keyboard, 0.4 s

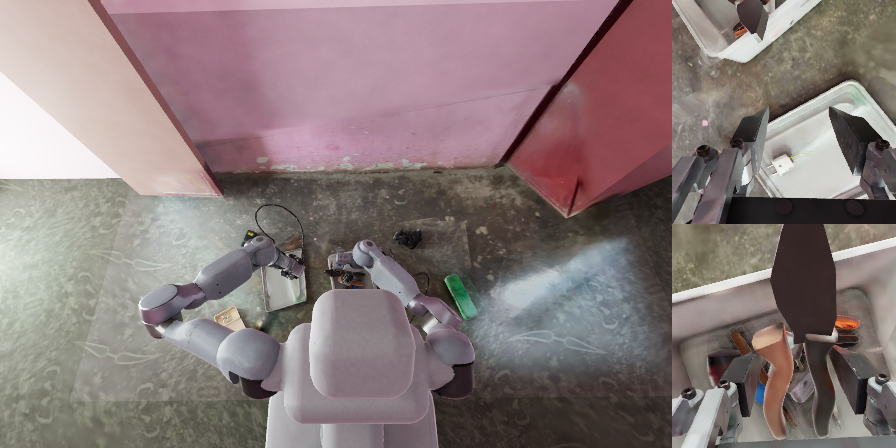R 5 1479 422, -28 96 -3, 2 3 100, 53. L -173 1359 408, 35 94 4, -38 17 -91, 48. Camera 1550, -2 91 42, 100 2 0

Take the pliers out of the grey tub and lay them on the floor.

R> x40
